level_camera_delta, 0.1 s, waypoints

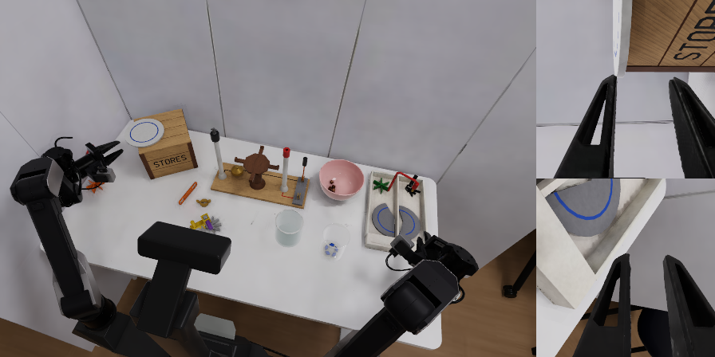R 434 855 421, 23 42 88, 43 -85 30, 19. L -493 830 736, 65 7 76, -1 100 -8, 36. Camera 965, 0 81 59, 100 0 0

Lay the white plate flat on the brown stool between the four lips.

R499500499500501501501 L506492500504502501501
